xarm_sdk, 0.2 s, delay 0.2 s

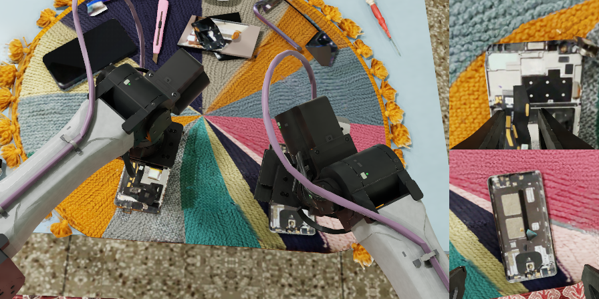R 269 -237 99, 34 -10 -93, -26 -97 1, 89. L 358 -15 23, 19 -4 -98, -27 -96 -1, 24. Camera -1 -1 861, 39 -15 -91, -6 -99 14
right.set_servo_cartesian([269.5, -236.7, 99.5, 179.5, -20.9, -14.6])
right.set_gripper_position(847)
left.set_servo_cartesian([357.9, -15.3, 22.8, -179.2, -11.1, -15.9])
left.set_gripper_position(230)

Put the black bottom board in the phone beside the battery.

right.set_gripper_position(849)
left.set_servo_cartesian([357.7, -15.8, 54.6, -179.8, -12.0, -15.7])
left.set_gripper_position(320)
